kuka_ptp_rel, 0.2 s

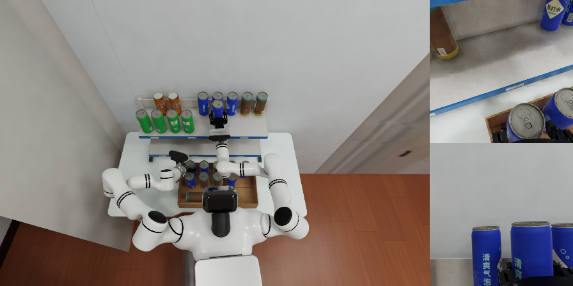R joints 72 104 -147 -82 -23 83 101, 583 -22 396, 100 3 0, 3 -100 0, 56. L joints -46 -69 150 115 150 55 -252, 397 153 150, 54 -20 -82, -36 -93 -1, 61. Camera -150 29 1319, 51 -2 -86, -5 -100 0

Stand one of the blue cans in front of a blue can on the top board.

R: PTP_REL {A1 -0.06, A2 0.28, A3 -0.16, A4 0.60, A5 -0.21, A6 -0.28, A7 0.31}
R: GRIP(14.4)
L: PTP_REL {A1 -0.03, A2 -1.35, A3 0.36, A4 -2.03, A5 0.47, A6 -0.75, A7 0.43}
L: GRIP(62.0)
